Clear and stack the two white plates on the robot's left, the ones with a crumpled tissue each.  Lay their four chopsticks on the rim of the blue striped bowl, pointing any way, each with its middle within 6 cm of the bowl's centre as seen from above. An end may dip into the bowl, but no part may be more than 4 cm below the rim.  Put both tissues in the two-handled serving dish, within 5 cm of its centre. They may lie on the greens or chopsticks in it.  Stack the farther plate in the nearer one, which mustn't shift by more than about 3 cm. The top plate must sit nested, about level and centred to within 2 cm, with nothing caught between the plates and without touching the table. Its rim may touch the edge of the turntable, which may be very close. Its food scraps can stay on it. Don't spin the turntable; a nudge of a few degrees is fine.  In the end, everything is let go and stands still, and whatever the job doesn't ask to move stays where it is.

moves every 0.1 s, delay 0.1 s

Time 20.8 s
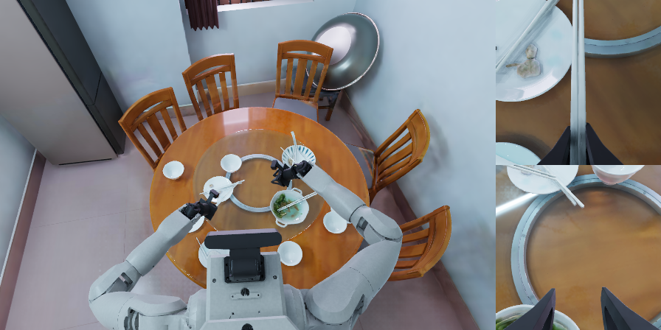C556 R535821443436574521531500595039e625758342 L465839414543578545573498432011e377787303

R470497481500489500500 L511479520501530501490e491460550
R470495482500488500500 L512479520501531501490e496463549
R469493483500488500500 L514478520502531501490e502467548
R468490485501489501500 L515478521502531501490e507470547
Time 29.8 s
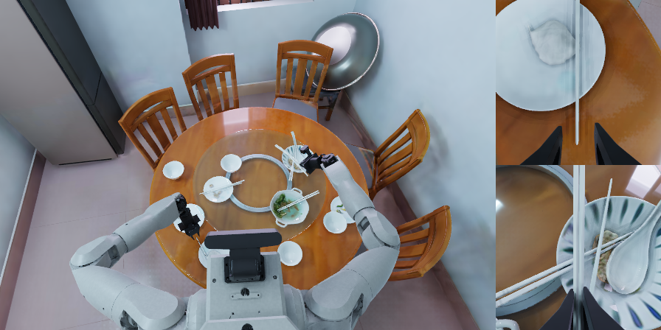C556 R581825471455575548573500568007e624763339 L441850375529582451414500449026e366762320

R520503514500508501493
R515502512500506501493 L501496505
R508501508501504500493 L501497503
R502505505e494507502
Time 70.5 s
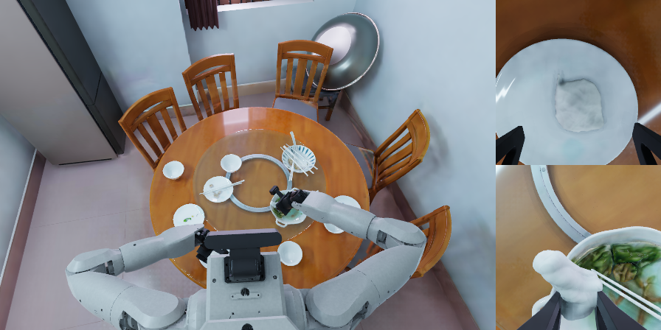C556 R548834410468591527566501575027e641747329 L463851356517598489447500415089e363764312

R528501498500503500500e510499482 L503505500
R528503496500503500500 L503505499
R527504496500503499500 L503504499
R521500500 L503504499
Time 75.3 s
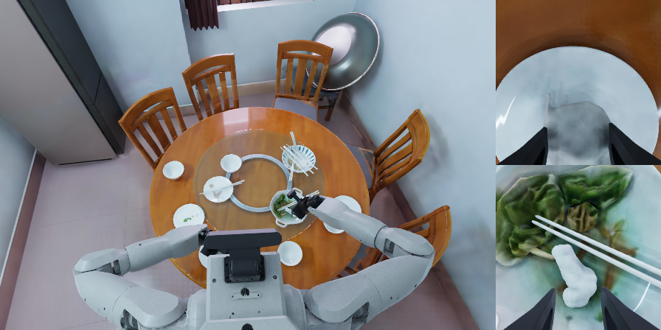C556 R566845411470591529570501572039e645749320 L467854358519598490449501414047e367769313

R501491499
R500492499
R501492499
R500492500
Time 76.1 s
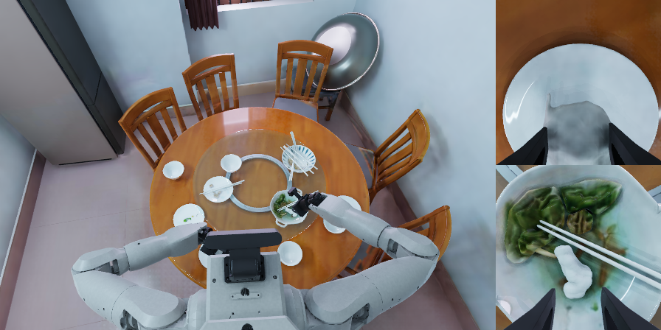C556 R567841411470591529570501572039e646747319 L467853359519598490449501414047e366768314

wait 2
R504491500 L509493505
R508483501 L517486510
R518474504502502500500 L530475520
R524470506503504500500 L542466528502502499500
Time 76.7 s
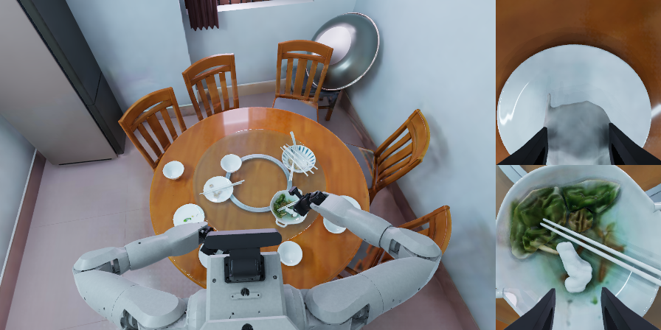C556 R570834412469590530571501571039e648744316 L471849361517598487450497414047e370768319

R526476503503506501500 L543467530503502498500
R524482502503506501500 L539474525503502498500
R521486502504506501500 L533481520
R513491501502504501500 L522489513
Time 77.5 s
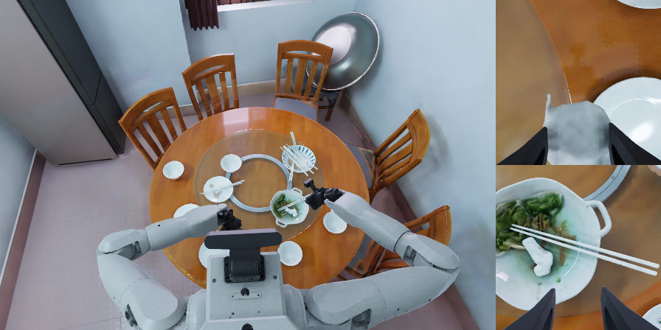C556 R584824416472586542581498559039e653738308 L491837376517598488449499414047e384771334

R515498501503505500500 L528492515
R514498502504507501500 L530497515
R516498501505508502500 L533497521
R513500499503505501500 L527495514
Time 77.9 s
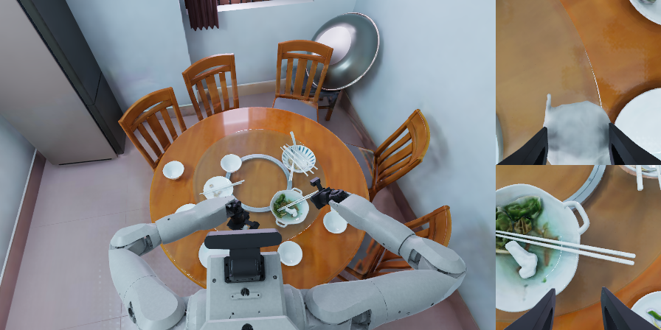C556 R589822417474583550586496551039e655736304 L500837383518598488449498414047e394773341

R515500499502506501500 L528494514501503499500
R515498502504507502500 L531497517
R517498502505508502500 L534498524
R515500500503506500500 L527496515
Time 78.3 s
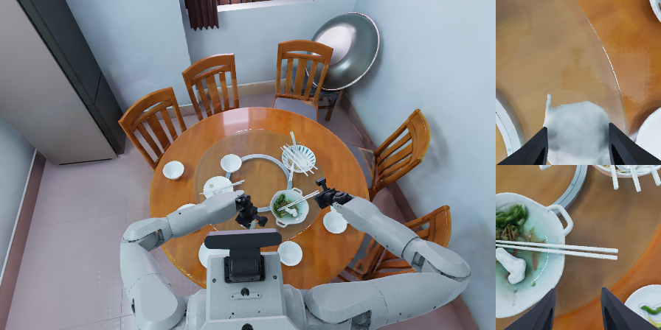C556 R595821418477579556590496543039e656735301 L510836390518598488448498414047e404774347

R514500500502505500500 L528496513
R514498502504506502500 L531497517501502499500
R517498502505508502500 L534498523
R515500499502506500500 L527495514
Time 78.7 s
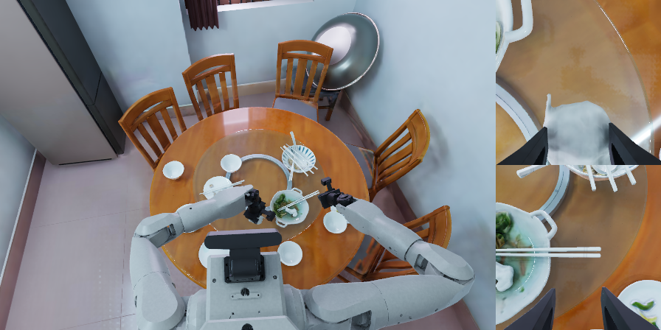C556 R600821419480576562594496534039e657733299 L520837397518598487448499415047e414775351

R514499500502506501500 L528495513501502498500
R515498502504507502500 L531497517
R519498502505508501500 L533498523500501500500
R515500500503505500500 L527495515
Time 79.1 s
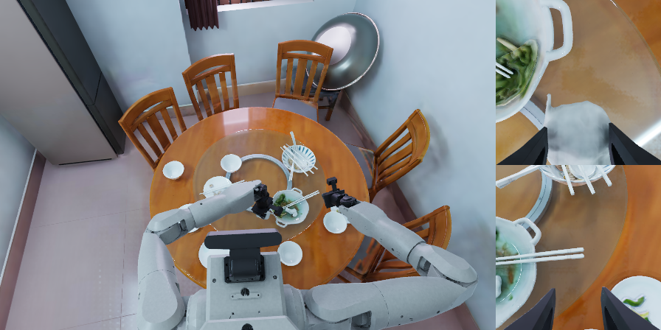C556 R605819420484572567597497526039e658732297 L529837403518598487447498415047e426774355

R514500500503506501500 L529493514e531499505
R516499502504507502500 L532495516501502499500
R520499501504508501500 L535498522
R516500500502506500500 L528497511
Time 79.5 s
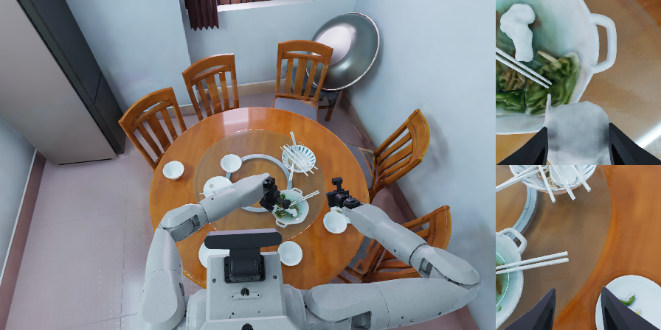C556 R610818421489568572599498517039e658732295 L539836411518597487446499416047e438773358

R513500500502505501500 L527496511501503499500
R513499501503505501500 L527497514501503499500
R514500501503506500500 L524499517
R513501500502505500500 L523497512
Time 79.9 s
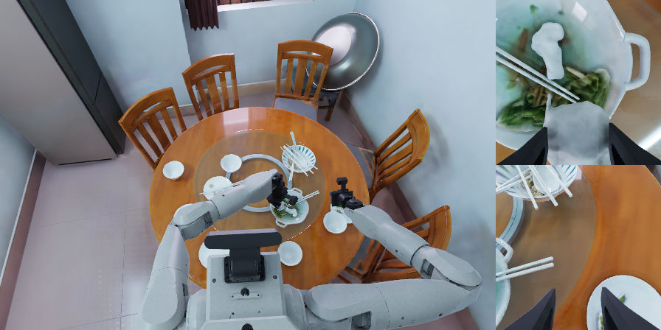C556 R615817422493565575599499510039e658731294 L547837416518597487445499416047e449772360

R509501500502503501500 L521496508
R506501499 L514495505
R507501499501503500500 L510500504
R507500500501503500500 L507504504
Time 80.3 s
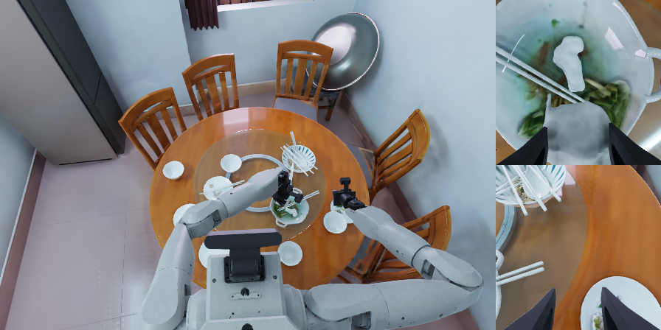C556 R617817423495564577600500507039e659731293 L553836417519597487444500417047e456770360

R507500500501503500500 L506505504
R507501500 L506504502
R508501500501503500500 L508504501
R508501500501503501500 L509504501
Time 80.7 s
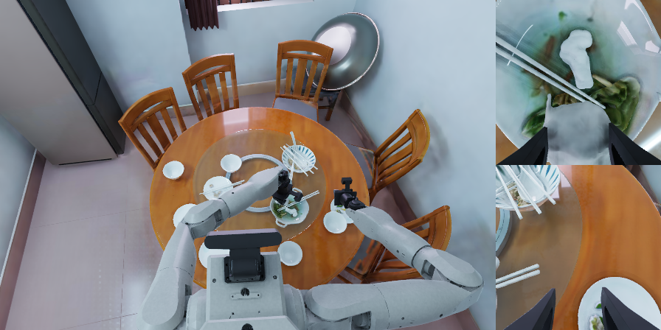C556 R619817423497562578600500504039e659731293 L553838420519597487445500417047e458770360

R506501499 L508504501
R505501499 L505503500
R503501499 L504500500
R503501499 L503499500
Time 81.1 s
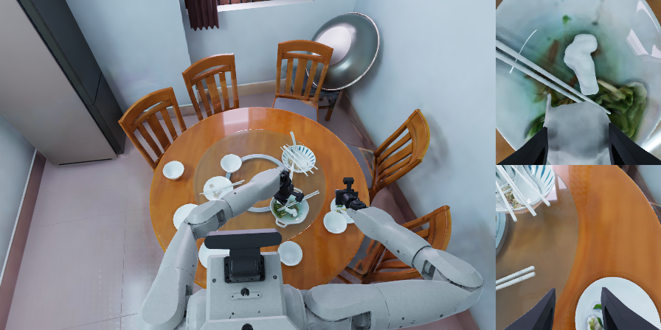C556 R620817423498562578600501502039e659730293 L554840420519597487444500417047e460770360

R502501499 L503499500
R502501500 L503499500
L503499500
L503499500
L503499500
L502499500
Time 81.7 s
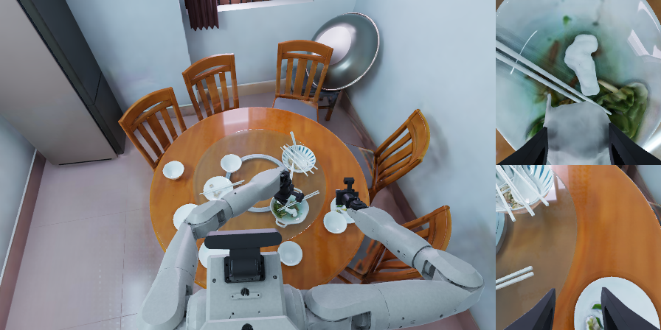C556 R621817423498562578600501502039e659730293 L555839420519597488444500417047e461770360

hold
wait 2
L503507499
L505513499
L505516497
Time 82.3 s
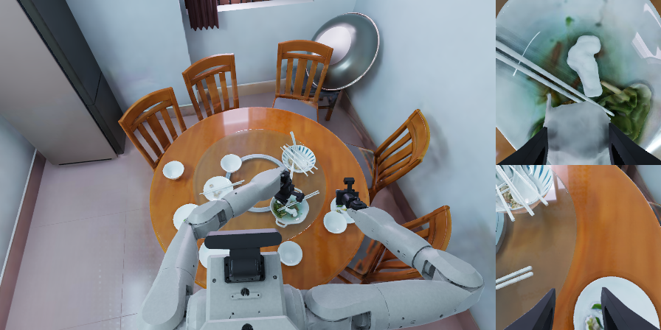C556 R621817423498562578600501502039e659730293 L556841421519597488444501417047e462771359

L505513495
L503510497
L501508499
L500508500
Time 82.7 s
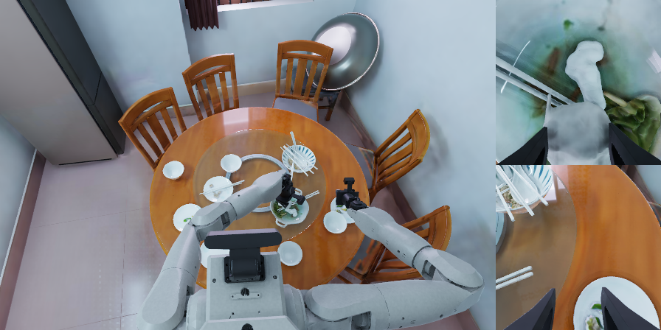C556 R621817423498562578600501502039e659730293 L557846420519597488444501417047e465772358

L500508500
L500508499
L501507499
L501504499499500499519
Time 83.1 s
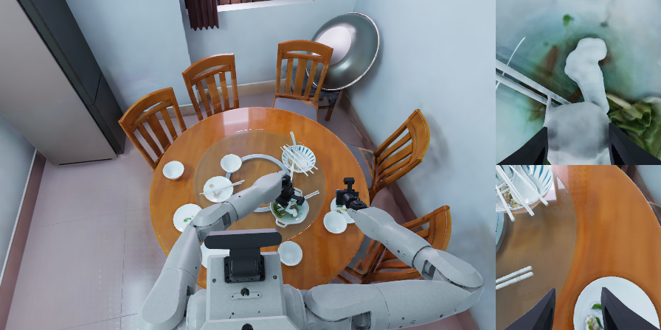C556 R621817423498562578600501502039e659730293 L557849420519597488444501417047e466773357

L500502499499500499519
L500501499500500500510
hold
hold
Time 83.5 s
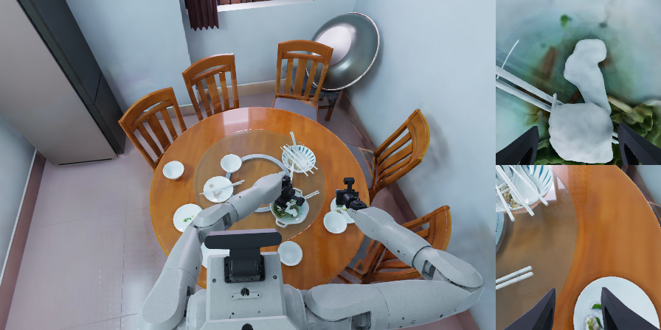C556 R621817423498562578600501502039e659730293 L557849419519597488443501418065e466773357

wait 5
L500491500
L500482500
L491473499501500499460
L481467500503500498460
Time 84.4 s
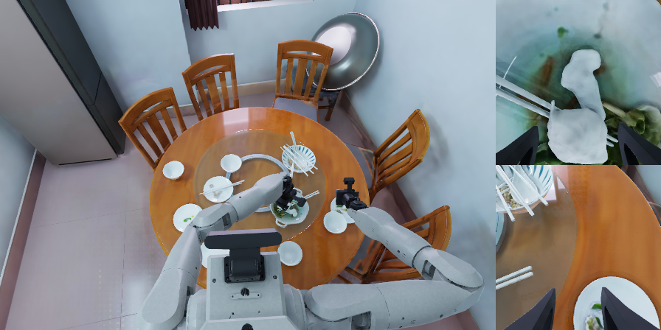C556 R621817423498562578600501502039e659730293 L558842416521597488442502419040e459773358

L464477502505499498474
L457489502506499498495
L455494500506499498500
L469500497503499500500
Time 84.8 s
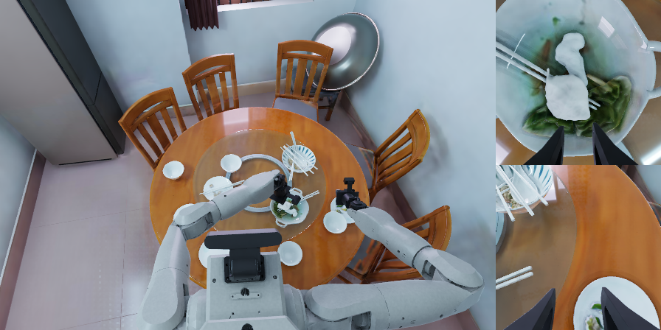C556 R621817423498562578600501502039e659730293 L546835417524597496443510419023e445773359

L471500496503499499500
L469497495505499498500
L465495490505500497500
L469501497503499499500
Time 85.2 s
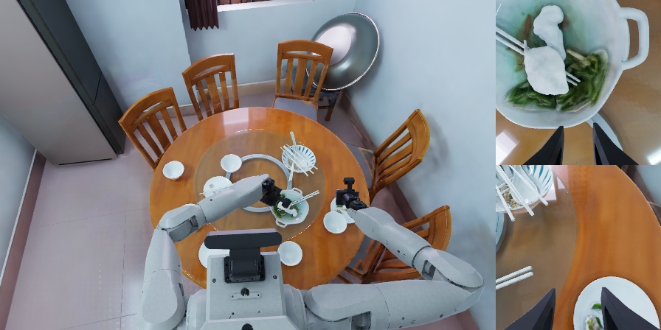C556 R621817423498562578600501502039e659730293 L537834412527596501442517420023e430774356

L467503501504498499500
L466499498505499498500
L463497491505500497500
L473501495503499499500
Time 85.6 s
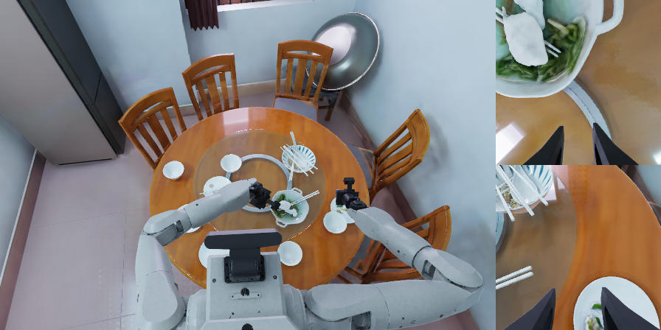C556 R621817423498562578600501502039e659730293 L525833411530595508444524421023e416775352

L469503497503499499500
L465502497505499498500
L462499491506500497500e460504476
L470503495503499499500e472504481
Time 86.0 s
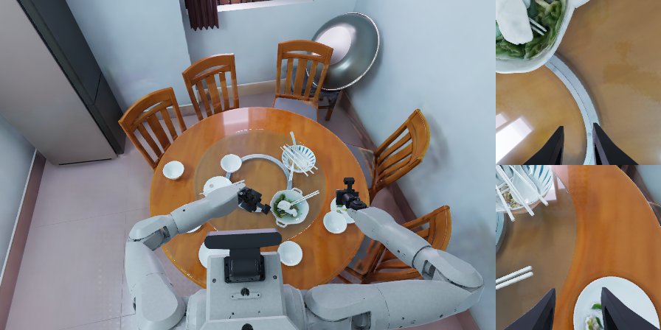C556 R621817423498562578600501502039e659730293 L513832409533593515445532422023e404775345

L469505495503499499500
L465503494505500498500
L464500491505501497500
L470504495
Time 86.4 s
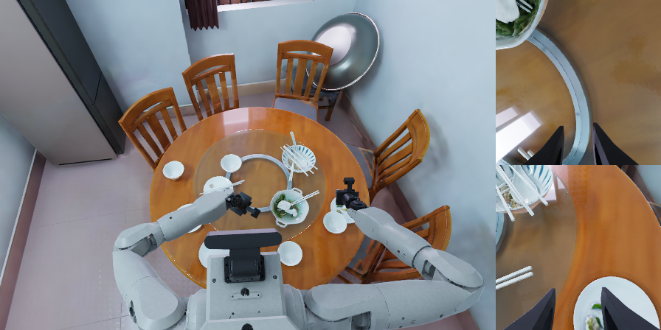C556 R621817423498562578600501502039e659730293 L502833406536591521447539425023e392775337

L468504498503498500500
L467500496506499498500
L464499491506500497500
L470504493
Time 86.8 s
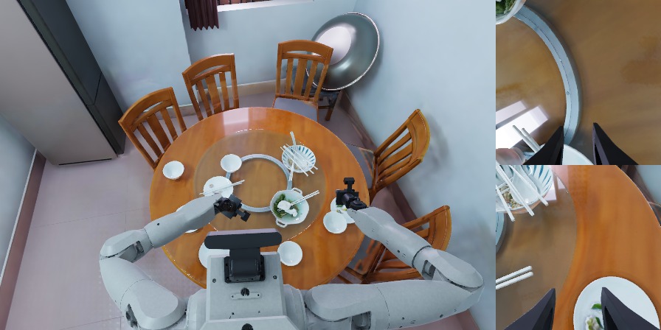C556 R621817423498562578600501502039e659730293 L491832405539588528449546427023e382773329

L468505495503499500500
L466500496505500498500
L463498493506500497500e470492468
L469503494503499499500e479496475
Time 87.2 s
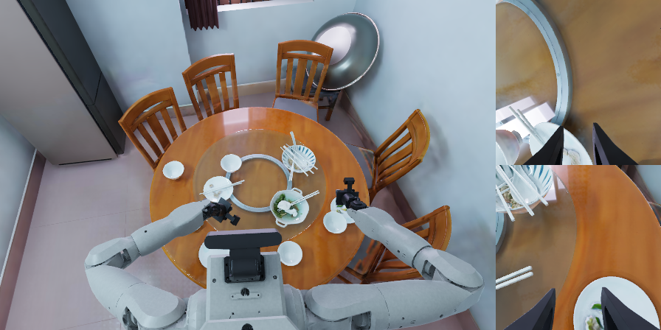C556 R621817423498562578600501502039e659730293 L480832403541584534451552430023e372771320

L469507493503499499500
L466505491504500498500
L462501491505500498500
L469503494
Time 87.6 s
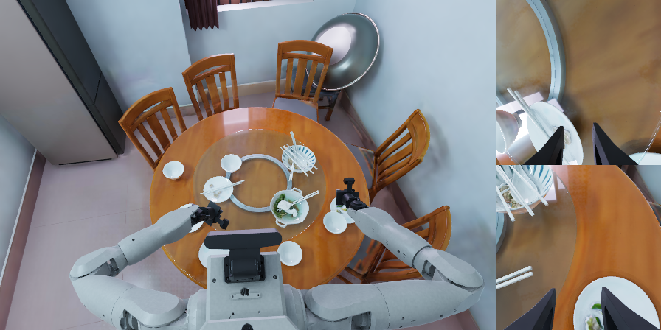C556 R621817423498562578600501502039e659730293 L468833400544581539453558434023e364767310

L469502496503499500500
L467500495505500498500
L463501492506500497500
L468505493
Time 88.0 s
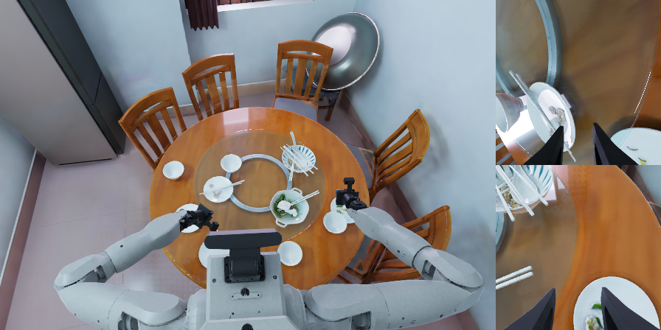C556 R621817423498562578600501502039e659730293 L457832399547576545455565438023e357761302

L468506494503499500500
L467503494505500498500
L461503492505500498500
L469505492
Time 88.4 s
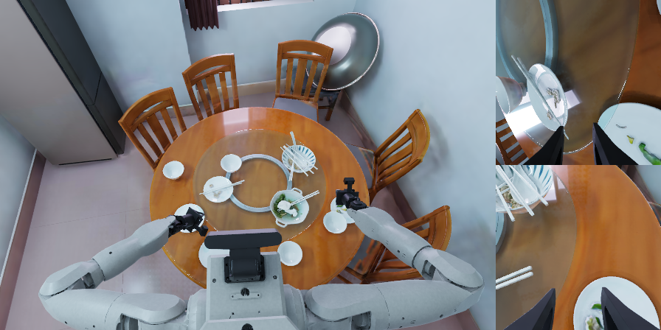C556 R621817423498562578600501502039e659730293 L445833396549571550458570442023e352756294

L470506494503499500500e491490482
L468506495505500498500e491489480
L463511489505500498500
L469514488
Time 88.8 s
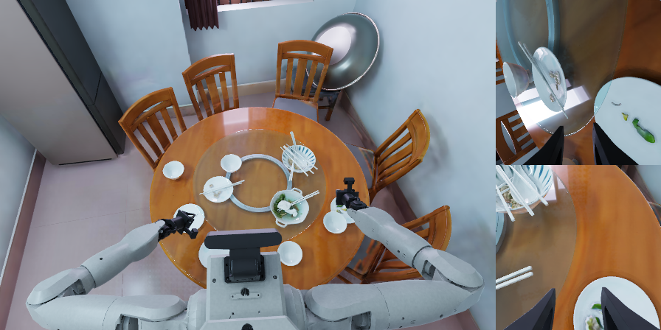C556 R621817423498562578600501502039e659730293 L435834395551565556460575448023e349751287

L468513492501499500500
L469510494504500498500
L464511494505499498500
L474510493
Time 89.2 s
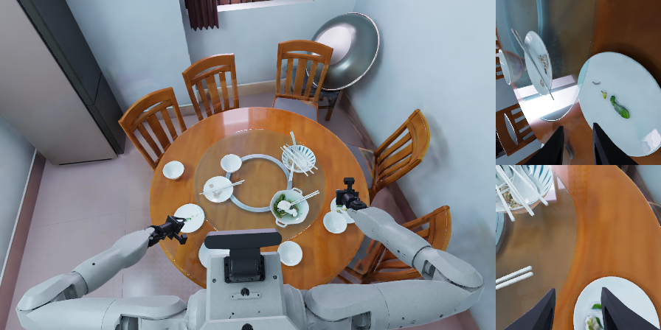C556 R621817423498562578600501502039e659730293 L424837393552560560463580452023e347747282

L472516492502499501500
L474514495504500499500
L475515494503500498500
L477515493
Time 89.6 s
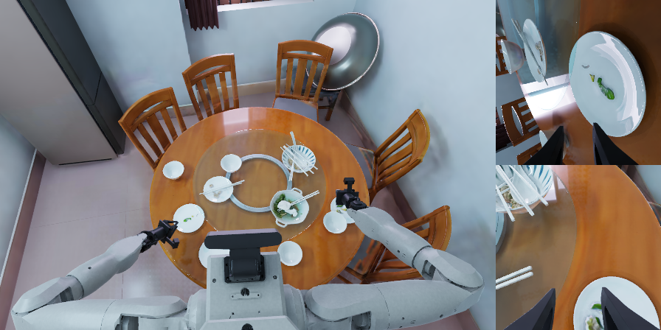C556 R621817423498562578600501502039e659730293 L414842391553557563464582456023e346745279

L484510495501500500500
L493508498
L498511499
L501512499
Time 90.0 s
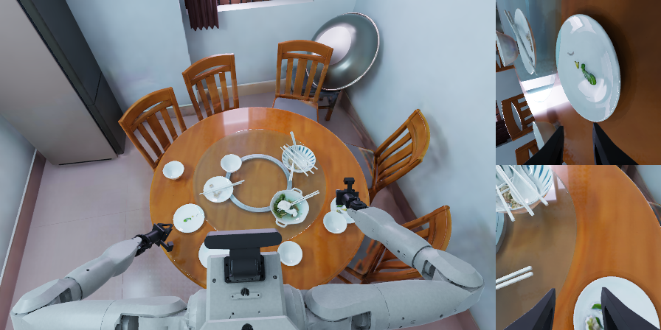C556 R621817423498562578600501502039e659730293 L408845389552556564464583457023e346745279

L501511499
L502510498
L502509498
L501509499
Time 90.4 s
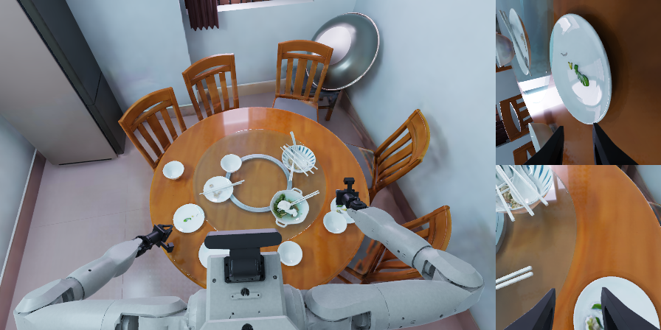C556 R621817423498562578600501502039e659730293 L408849389552556564464583457023e346747279

L502509499
L502506498
L502503498
hold
